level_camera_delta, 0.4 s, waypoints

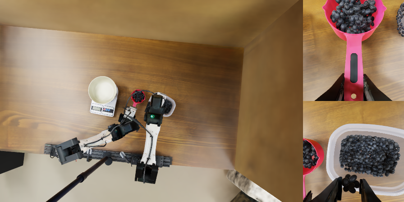R 24 1219 61, 6 95 30, 93 5 -36, 20. L -123 1303 28, 24 75 62, 93 2 -38, 20. Camera 1342, 0 100 7, 100 0 0

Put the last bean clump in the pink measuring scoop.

R429507545493495515499 L500500500500500500480
